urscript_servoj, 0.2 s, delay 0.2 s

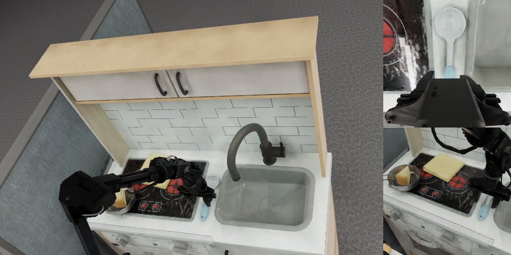R joints -20 15 29 4 45 -25, 278 -98 104, 0 1 -100, 3 -100 -1, 35. Camera -175 -506 970, 57 42 -71, 29 -91 -31
servoj([-0.3488, 0.2703, 0.4988, 0.0697, 0.7861, -0.4288])
rq_move(82)

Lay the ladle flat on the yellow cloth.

servoj([-0.3546, 0.2675, 0.4966, 0.0614, 0.7801, -0.4218])
rq_move(85)
